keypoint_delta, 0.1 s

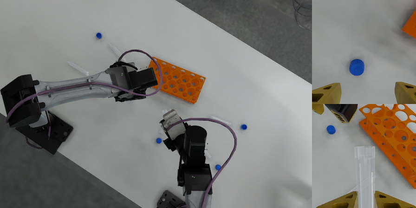R 53 835 14, -31 71 63, 85 -9 52, 13. L -89 908 122, 4 100 0, 99 -4 13, 52. Camera 971, 0 100 9, 100 0 0

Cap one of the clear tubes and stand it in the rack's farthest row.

R499482499504479523481479510 L499512497491504498482497497
